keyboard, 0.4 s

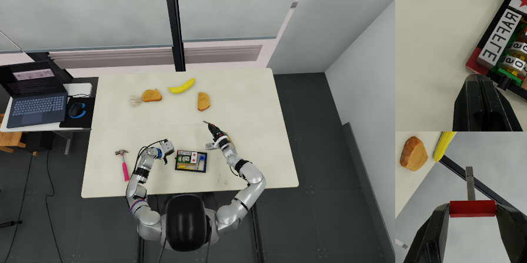R 72 924 372, -47 20 86, -56 -82 -11, 44. L -136 1047 272, 60 74 29, 44 0 -90, 0. Camera 1104, 0 94 35, 100 0 0

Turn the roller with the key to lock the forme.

R> d26 f25 s6 k11 e10 j8 x12
